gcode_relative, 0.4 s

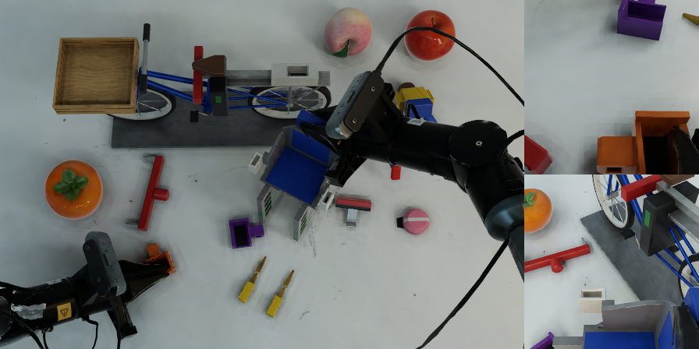R 441 -67 181, 40 75 -53, 88 -48 -2, 14. L 274 144 19, 36 -80 -48, -91 -41 0, 4. Camera 96 -8 934, 34 1 -94, 2 -100 0

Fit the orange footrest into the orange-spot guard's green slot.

T1 G91 G1 X0.0 Y0.1 Z0.2 A0.2 B0.4 C0.0 S0.0
T2 G91 G1 X-4.2 Y-17.5 Z29.6 A-0.4 B0.0 C1.9 S0.0
